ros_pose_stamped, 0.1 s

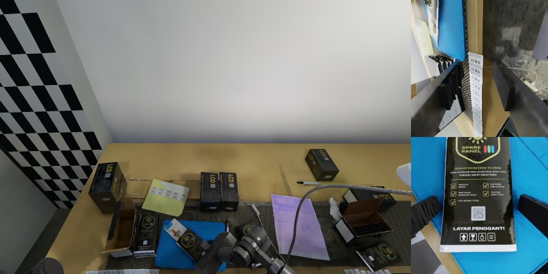R 366 1 20, 32 40 -86, 78 -62 0, 96. L 243 187 37, 71 0 -71, -71 0 -71, 34. Base. Camera 59 0 953, 75 -1 -66, 0 -100 1
right_pose: {position: {x: 0.3655, y: 0.0005, z: 0.0198}, orientation: {x: -0.869, y: -0.418, z: -0.239, w: 0.116}}
right_gripper: {position: 0.0960}
left_pose: {position: {x: 0.2429, y: 0.1868, z: 0.0367}, orientation: {x: -0.653, y: 0.653, z: -0.270, w: 0.272}}
left_gripper: {position: 0.0344}
base: {forward: 0.0000, left: 0.0000, turn_left: 0.000}

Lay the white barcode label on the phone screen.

right_pose: {position: {x: 0.3653, y: 0.0007, z: 0.0198}, orientation: {x: -0.868, y: -0.418, z: -0.240, w: 0.116}}
left_pose: {position: {x: 0.2442, y: 0.1861, z: 0.0350}, orientation: {x: -0.653, y: 0.653, z: -0.270, w: 0.272}}
left_gripper: {position: 0.0330}
base: {forward: 0.0000, left: 0.0001, turn_left: 0.000}
